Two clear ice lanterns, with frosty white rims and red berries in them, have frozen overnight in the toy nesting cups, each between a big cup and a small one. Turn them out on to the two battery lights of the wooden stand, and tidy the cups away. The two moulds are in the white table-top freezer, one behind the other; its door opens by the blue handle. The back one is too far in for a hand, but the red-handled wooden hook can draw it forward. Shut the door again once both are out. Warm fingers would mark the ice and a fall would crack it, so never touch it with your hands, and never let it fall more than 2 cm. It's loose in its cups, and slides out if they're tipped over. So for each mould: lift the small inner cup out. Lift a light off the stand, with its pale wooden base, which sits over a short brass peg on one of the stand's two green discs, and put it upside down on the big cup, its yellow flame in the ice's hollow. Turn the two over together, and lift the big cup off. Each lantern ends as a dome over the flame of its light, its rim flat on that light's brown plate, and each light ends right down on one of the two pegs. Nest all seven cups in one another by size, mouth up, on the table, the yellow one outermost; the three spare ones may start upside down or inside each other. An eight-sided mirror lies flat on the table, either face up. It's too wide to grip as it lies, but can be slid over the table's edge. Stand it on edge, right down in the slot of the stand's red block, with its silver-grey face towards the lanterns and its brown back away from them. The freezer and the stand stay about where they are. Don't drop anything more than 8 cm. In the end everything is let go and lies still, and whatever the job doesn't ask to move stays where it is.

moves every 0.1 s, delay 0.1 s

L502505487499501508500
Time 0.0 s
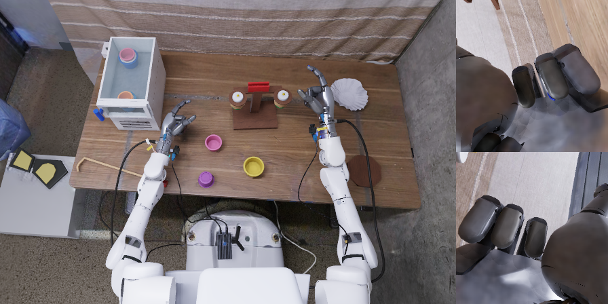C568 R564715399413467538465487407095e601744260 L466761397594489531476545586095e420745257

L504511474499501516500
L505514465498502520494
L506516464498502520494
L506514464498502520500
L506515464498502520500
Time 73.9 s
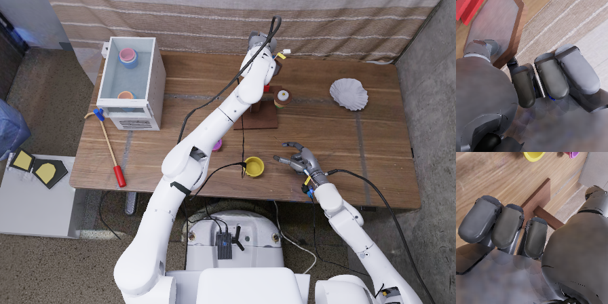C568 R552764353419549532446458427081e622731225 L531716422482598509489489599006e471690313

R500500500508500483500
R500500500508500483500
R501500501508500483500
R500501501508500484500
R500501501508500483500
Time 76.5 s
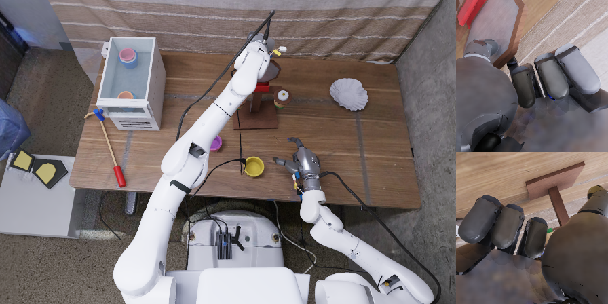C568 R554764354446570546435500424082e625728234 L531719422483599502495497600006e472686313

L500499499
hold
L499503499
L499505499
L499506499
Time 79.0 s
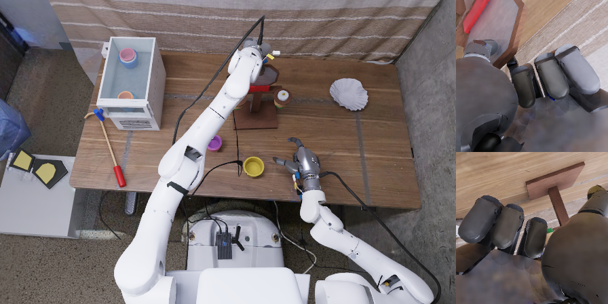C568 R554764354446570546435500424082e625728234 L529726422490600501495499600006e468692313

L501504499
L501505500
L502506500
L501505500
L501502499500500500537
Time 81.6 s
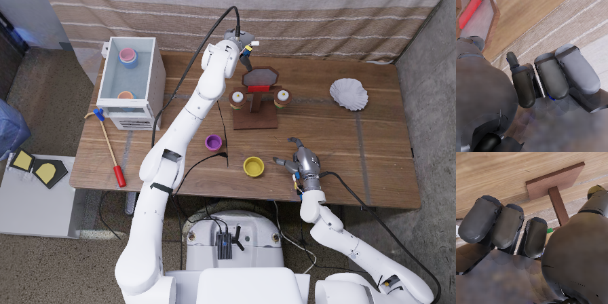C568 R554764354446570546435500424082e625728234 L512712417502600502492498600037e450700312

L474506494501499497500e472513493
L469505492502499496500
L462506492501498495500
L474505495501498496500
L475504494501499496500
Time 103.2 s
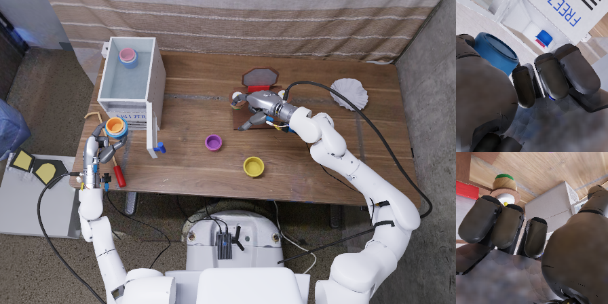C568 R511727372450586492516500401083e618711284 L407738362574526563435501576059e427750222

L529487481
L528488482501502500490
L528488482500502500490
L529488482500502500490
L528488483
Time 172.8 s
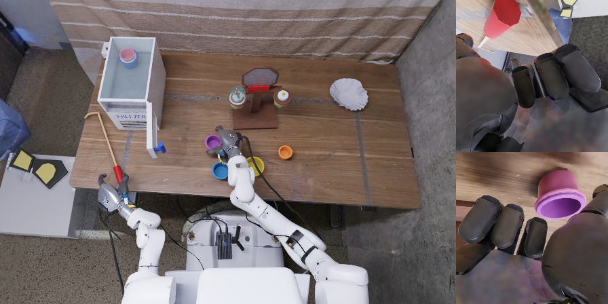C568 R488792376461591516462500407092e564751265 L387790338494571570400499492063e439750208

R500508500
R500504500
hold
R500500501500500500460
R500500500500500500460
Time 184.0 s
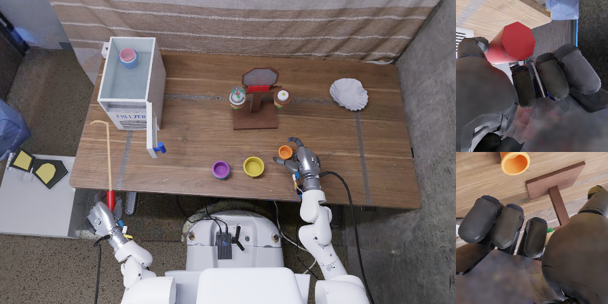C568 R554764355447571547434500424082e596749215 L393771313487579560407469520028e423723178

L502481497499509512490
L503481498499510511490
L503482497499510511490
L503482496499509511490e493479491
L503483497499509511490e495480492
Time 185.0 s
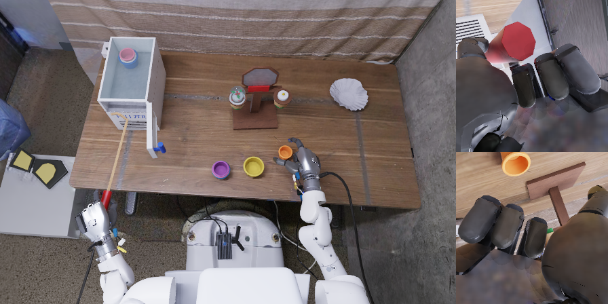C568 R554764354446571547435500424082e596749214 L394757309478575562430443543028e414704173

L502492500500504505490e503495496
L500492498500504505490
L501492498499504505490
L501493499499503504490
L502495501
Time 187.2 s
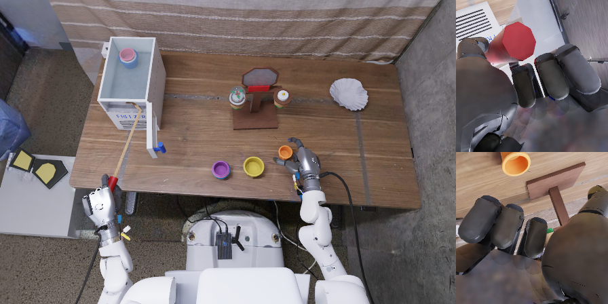C568 R554764354446571547435500424082e596749214 L398755325475573564441436550028e408713183

L502500539
L501499538
L501498538501501500490
L501498539
L500499537
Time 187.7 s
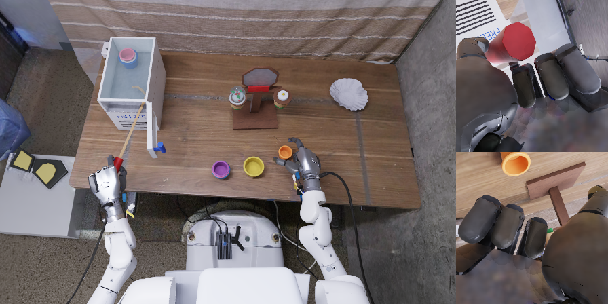C568 R554764354446571547435500424082e596749214 L400756343476572565443436551028e404723198

L501499538500501500490
L501499539
L500498538501501500490
L500499537
L500500538
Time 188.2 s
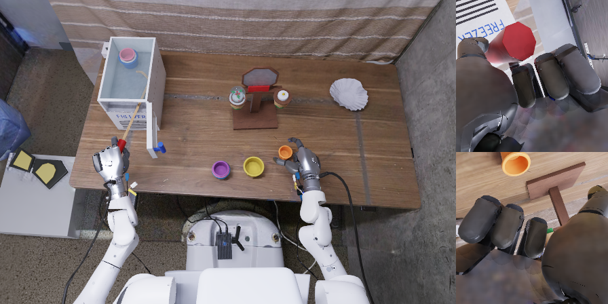C568 R554764354446571547435500424082e596749214 L400756363477572565443436552028e401731215

L500498540
L500498540
L500498524
L500498521500501500490
L500500523
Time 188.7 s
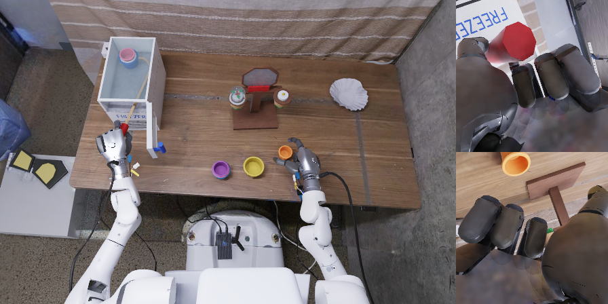C568 R554764354446571547435500424082e596749214 L401756377478572565444436552028e402735228

L499500524
L500499515
L500500512
L500501512
L500501512
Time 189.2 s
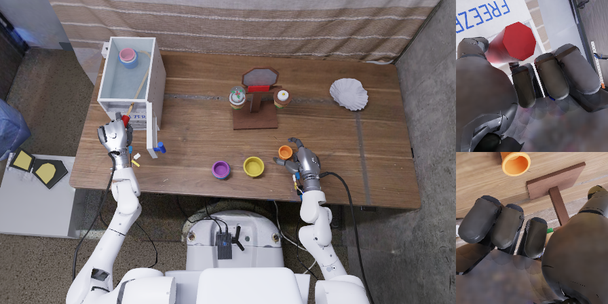C568 R554764354446571547435500424082e596749214 L400755384478572566444436552028e402736235

L500501509
L500501508
L500502508
L500502508
L500502508
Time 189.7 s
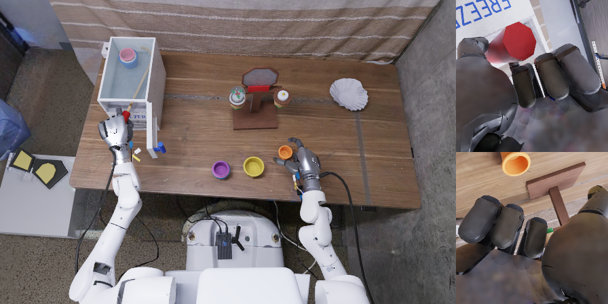C568 R554764354446571547435500424082e596749214 L400755389478572566444436552028e403737239

L500501505
L501501502
hold
L500502500
hold
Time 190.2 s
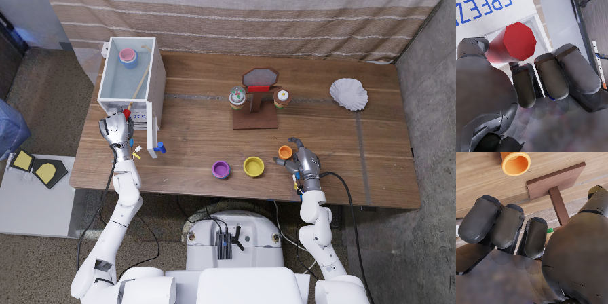C568 R554764354446571547435500424082e596749214 L401755389478572566444436552028e404737240

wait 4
L501502499499500494490
L502503499498499487490
L502500499498499485490
L503498499498499485490
L502498499498499485490
L502498499498498485490
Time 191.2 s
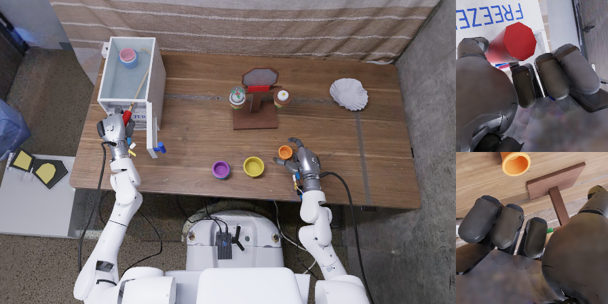C568 R554764354446571547435500424083e596749214 L402758389498580560427457554028e405739240

L502498499497498485490
L502498500497499484490
L501496501498499484490
L500496500499498485490
L495497500500496489490
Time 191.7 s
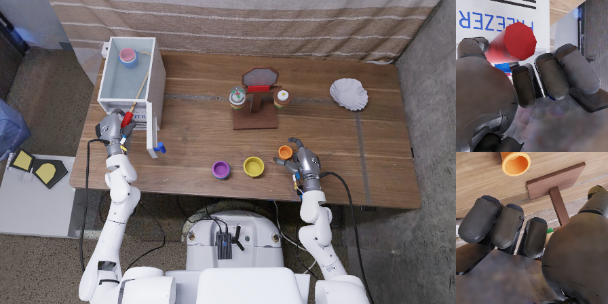C568 R554764354446571547435500424083e596749214 L403759388517581556418480554028e408741240

L490498500500495493490
L492499501500492497490
L494499500500489499490
L502498501501493499490
L505496502
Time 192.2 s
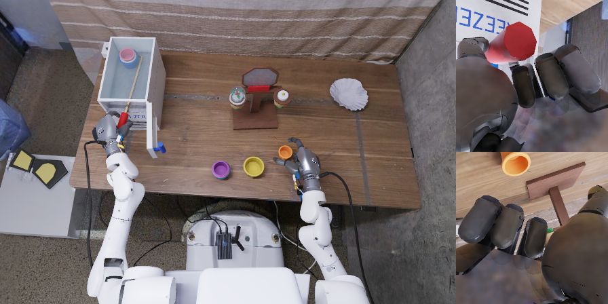C568 R554764354446571547435500424083e596749214 L399760388515580557411486543028e412743242

L503497496
L503497491
L503499487500499501490
L502499486
L504499476500499500490
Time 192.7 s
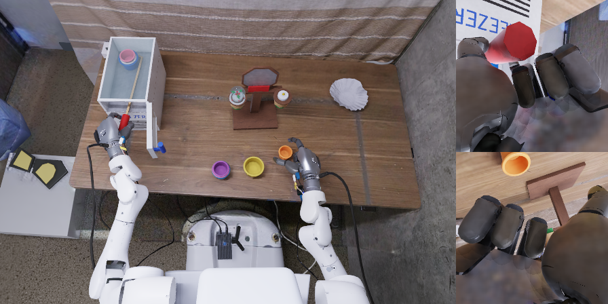C568 R554764354446571547435500424083e596749214 L400759385514580558410486542028e412744238

L505499466
L505501462
L504501461
L503501460500499500490
L503501460
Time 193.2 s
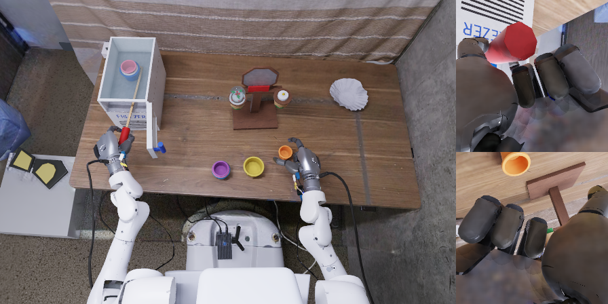C568 R554764354446571547435500424083e596749214 L403758368514580558410486541028e413743224

L503502460
L504501461
L504501461500499501490
L504500462
L503501475e502489475
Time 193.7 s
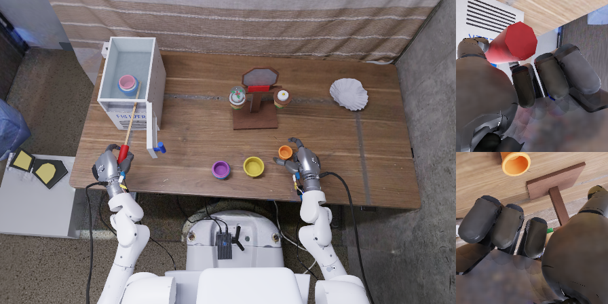C568 R554764354446571547435500424083e596749214 L404759350513580559409485540028e416739206

L502501479
L502499479
L503499479
L502500482
L501499485
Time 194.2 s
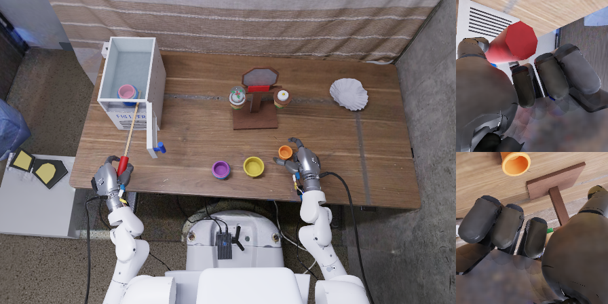C568 R554764354446571547435500424083e596749214 L405759340513580558409485540028e417735196

L501499488
L501499493
L501499494
L501498493
L501498491
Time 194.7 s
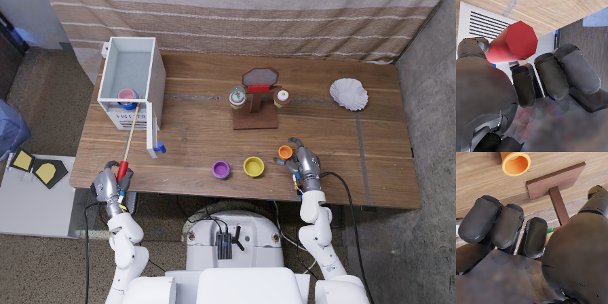C568 R554764354446571547435500424083e596749214 L405759336513580558409486540028e419733191

L501498491
L501499493
L501499496
L500499499
hold
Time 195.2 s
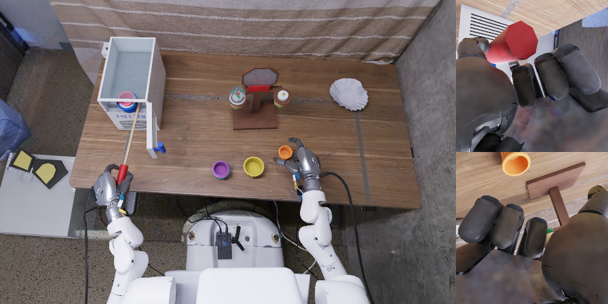C568 R554764354446571547435500424083e596749214 L405759334513580558409485540028e419731189

L500498500
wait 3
L501498506
L501497512500501500490
L500498510
L499500509
L499501509500501501490
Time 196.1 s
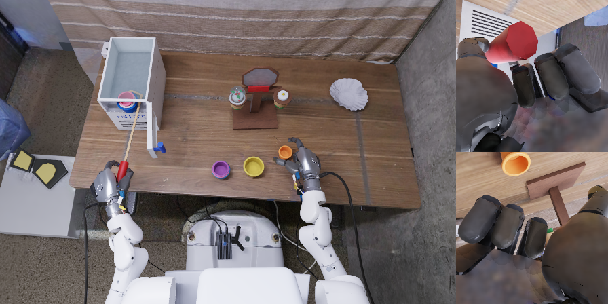C568 R554764354446571547435500424083e596749214 L405758337513580559410485541027e418732192

L500500510
L500500507
L500500504500502507490
L500501502501502514490
L502503500501502517490
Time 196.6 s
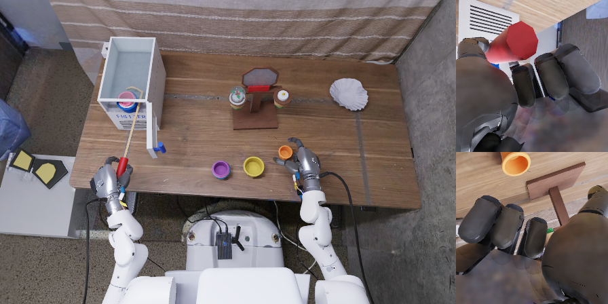C568 R554764354446571547435500424083e596749214 L405756340503579561414471542027e415732195

L504506500500503516490
L503506500500503516490
L502505500501502517490
L502505500501502517490
L502505500501502516490
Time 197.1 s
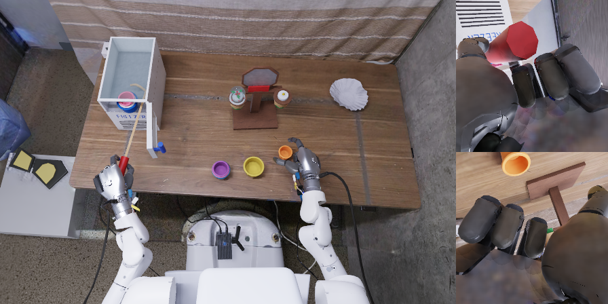C568 R554764354446571547435500424083e596749214 L406756341482575564428446544027e411730196

L501503501501502516490
L501504501501502517490
L500503501501502517490
L501504501501502517490
L502503501501502517490
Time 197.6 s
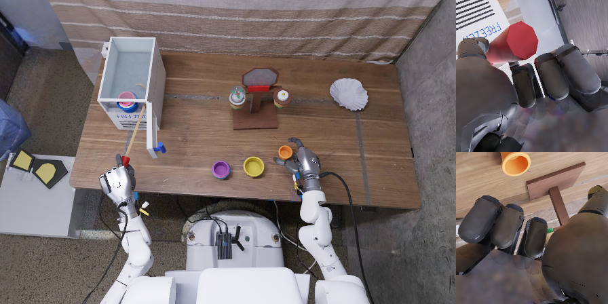C568 R554764354446571547435500424083e596749214 L406755341465565567447427543027e408730199

L502504502501503517490
L501504501500502509490
L500504501
hold
hold
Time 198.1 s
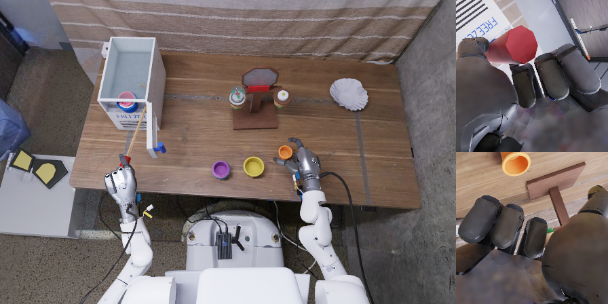C568 R554764354446571547435500424083e596749214 L406756341458559569459420543027e407729200

L499501494
L498500488
L499499480
L499500475
L499501472
L499502471
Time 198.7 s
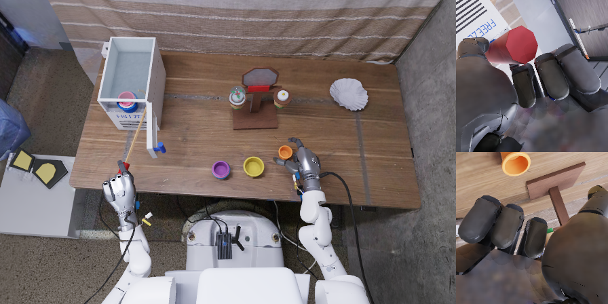C568 R554764354446571547435500424083e596749214 L406756331458559569459420543027e407724193

L499501471
L499502470
L499501466500499498490
L499501463499498496490
L499501474499499497490
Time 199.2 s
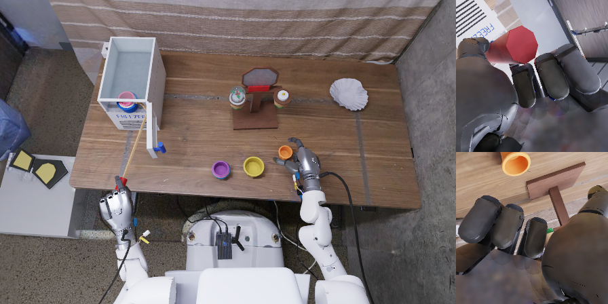C568 R554764354446571547435500424083e596749214 L406756316459560569456421543027e412716182

L499501474499498497490
L498501468500497495490e523483473
L495507476500495490490e528494477
L490511490501493488490
L490510501502492487490
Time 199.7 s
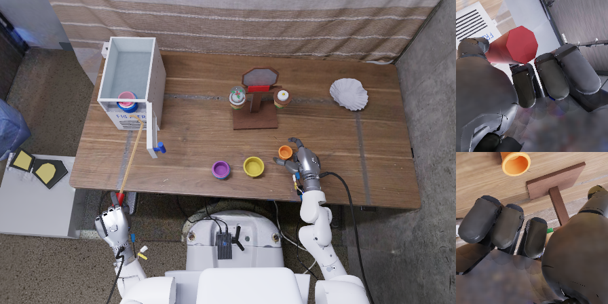C568 R554764354446571547435500424083e596749214 L403759307463566566442429539027e420713174

L491510504502492487490
L493511505502492487490e524519500
L493510505502492487490e526519500
L491511504502492487490
L491510504503492487490
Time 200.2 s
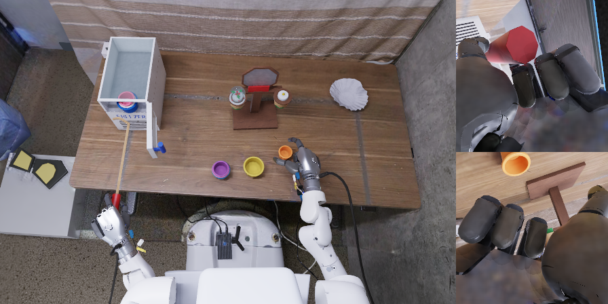C568 R554764354446571547435500424083e596749214 L399765308470572563424442529027e428720174

L491510505503492487490
L492510505502493487490
L492509505502493488490
L490509504502492488490e518515507
L490510504502492487490e519516508
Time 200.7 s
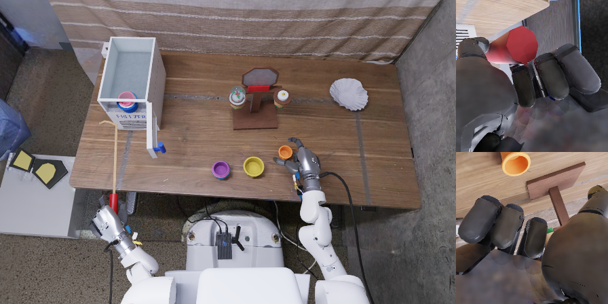C568 R554764354446571547435500424083e596749214 L396771310479576561410461517027e435727176

L490509505503492487490
L490510508503492488490
L490512510502492487490
L490516519502493489490
L490517527503493491490
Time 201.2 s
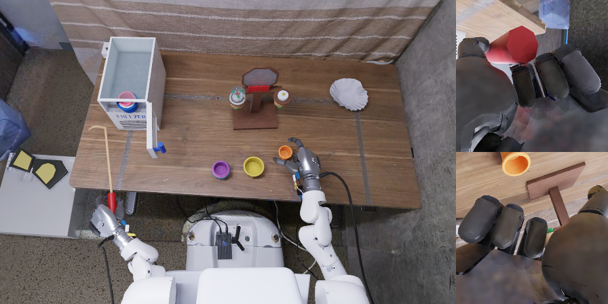C568 R554764354446571547435500424083e596749214 L391778314488579561402482504027e442735183

L493512522502496495490
L495511524502497497490
L495515529501497497490
L497513524501498497490
L497512526502499497490
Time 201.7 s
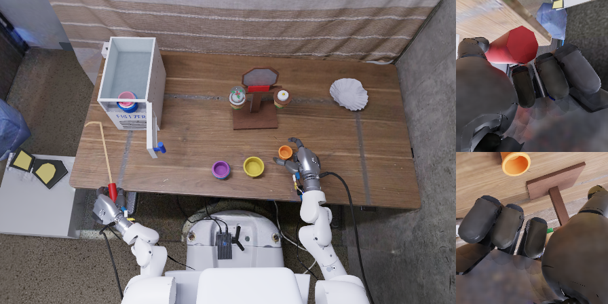C568 R554764354446571547435500424083e596749214 L389785326490578562401489498027e443745196

L496515530502498497490
L496511525501498498490
L497510526501498498490
L496515527501498497490
L497513525502498497490
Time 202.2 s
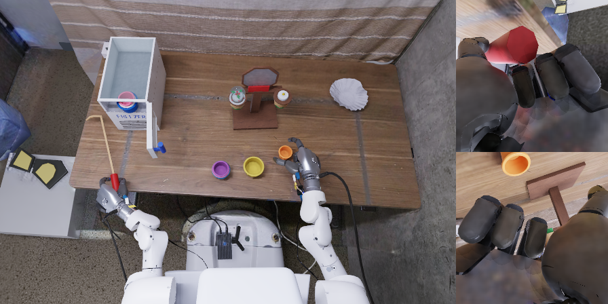C568 R554764354446571547435500424083e596749214 L387792339492577563400494495027e444751209

L497509521
L497509518501499499490
L497508516501499498490
L498506514
L498505511
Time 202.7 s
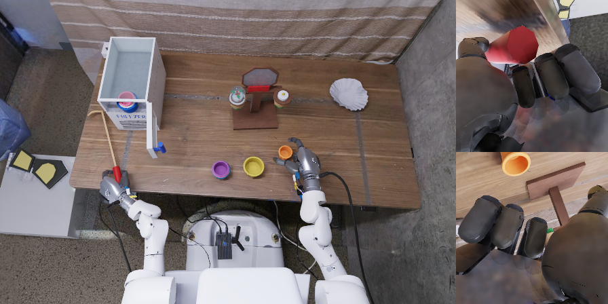C568 R554764354446571547435500424083e596749214 L386796346493576564400497493027e444754218

L499504507500499499490
L499505504
L500507503
L500506501
L500506501
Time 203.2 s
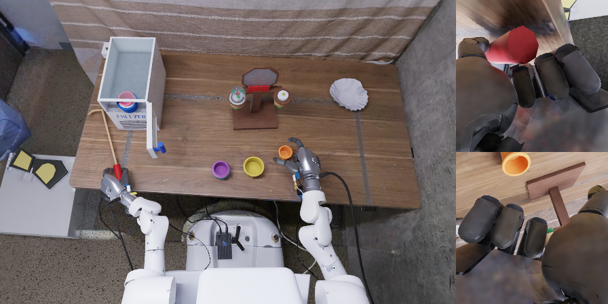C568 R554764354446570547435500424083e596749214 L386799348493576564400497492027e445754221

L500506500
L500506500
L500503500500500500535
L500501500500500500535
L500501500500500500520
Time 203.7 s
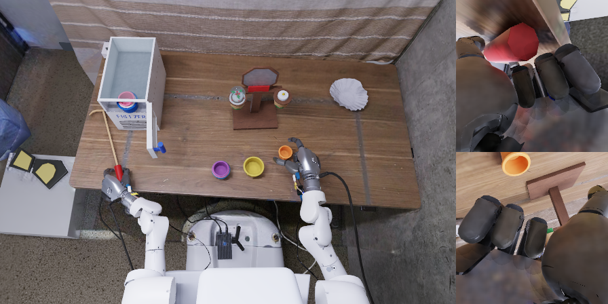C568 R554764354446570547435500424083e596749214 L386800349493576564400497493054e445754221

hold
hold
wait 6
L500489497
L501477494
L502462496503501500500
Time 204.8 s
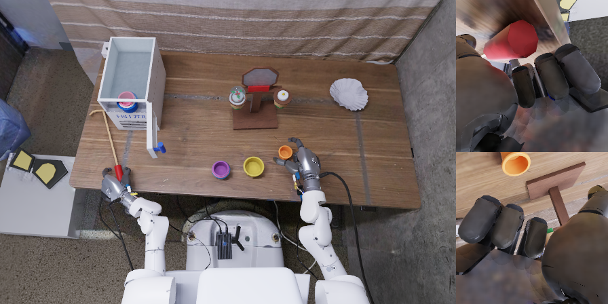C568 R554764354446570547435500424083e596749214 L386796347493576564400498492055e445754220

L503455499505502500500
L505460514510505499513
L508468527515508498513
L508474533517510498513
L506476533517509499509
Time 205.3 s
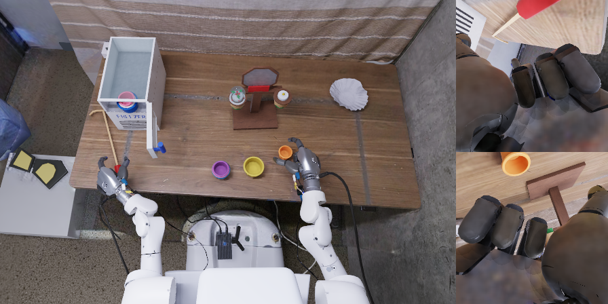C568 R554764354446570547435500424083e596749214 L390778356504562579400502503070e443753219

L505476533517509499513
L507475534518509498510
L506475534517509498511
L506476535517509498507
L506475536518509498505
